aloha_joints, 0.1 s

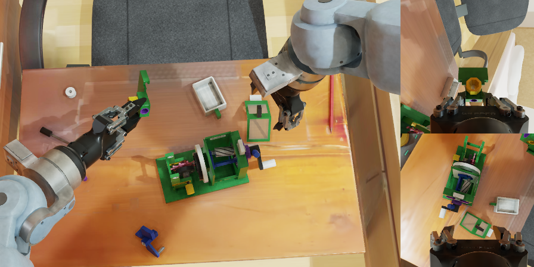R joints 29 50 -89 94 17 -18 -46, 445 -135 156, 2 17 -99, 88 46 9, 72. L joints 71 -76 -28 -99 -107 35 -23, 465 86 148, 67 -61 -43, 40 -19 90, 30. Camera 102 -2 1099, 31 -2 -95, -5 -100 0
[1.240, -1.333, -0.481, -1.724, -1.862, 0.609, -0.403, 0.29, 0.513, 0.864, -1.561, 1.638, 0.288, -0.313, -0.807, 0.70]

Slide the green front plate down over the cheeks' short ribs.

[1.273, -1.323, -0.496, -1.752, -2.027, 0.611, -0.521, 0.19, 0.513, 0.864, -1.561, 1.638, 0.288, -0.313, -0.807, 0.69]
